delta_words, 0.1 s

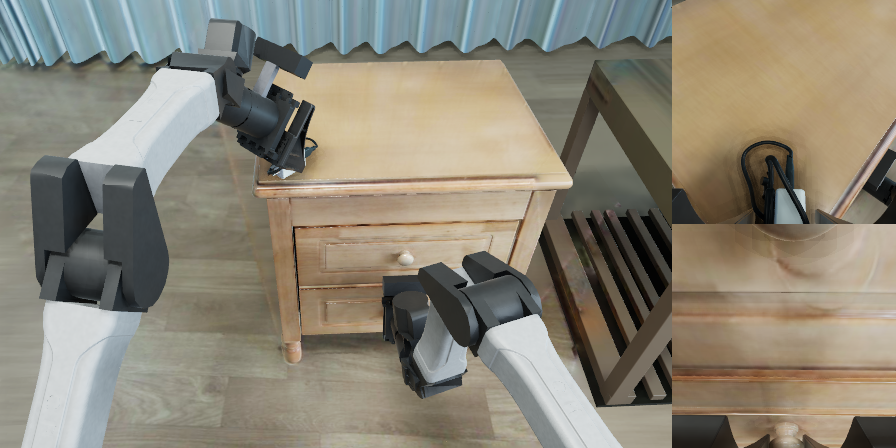R 123 858 644, -5 37 93, 100 0 5, 25. L -77 501 677, 52 67 52, 72 -2 -69, 51. Camera 928, 0 69 73, 100 0 0

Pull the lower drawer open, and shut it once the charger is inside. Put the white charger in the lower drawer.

R right 2 near 2 cw 1 close 25 L up 5 away 1 tipaway 1 ccw 1 close 8
